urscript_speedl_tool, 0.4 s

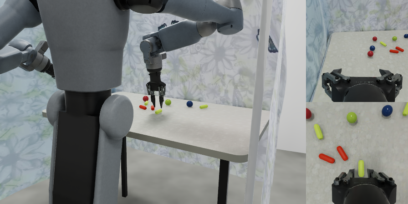R 23 311 1239, 9 98 15, 87 0 -49, 34. L -375 216 1280, 55 57 61, 76 -2 -65, 103. Camera 350, 0 23 97, 100 0 0

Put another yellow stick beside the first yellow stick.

speedl(in_tool([-0.002, 0.003, 0.050, 0.00, 0.00, -0.02]), a=5) # right
rq_move(169) # right
speedl(in_tool([0.000, 0.000, 0.000, 0.00, 0.00, 0.00]), a=5) # left
rq_move(0) # left
